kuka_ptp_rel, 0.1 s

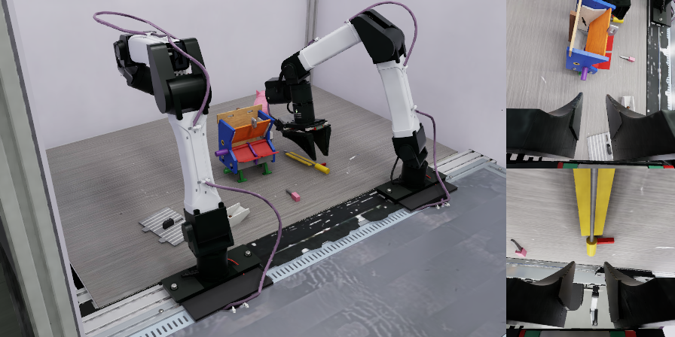R joints 25 111 75 -69 -8 17, 214 -165 49, -30 3 -95, 11 -99 -6, 41. L joints -7 108 98 -80 58 72, 325 140 200, -9 -85 -53, -96 -6 26, 34. Camera -726 720 745, 71 -50 -50, -58 -82 0

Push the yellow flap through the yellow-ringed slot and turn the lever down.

R: PTP_REL {A1 0.02, A2 -0.06, A3 -0.09, A4 0.03, A5 0.00, A6 0.02}
R: GRIP(41.8)
L: PTP_REL {A1 0.07, A2 -0.04, A3 -0.33, A4 0.23, A5 -0.05, A6 -0.04}
L: GRIP(35.3)
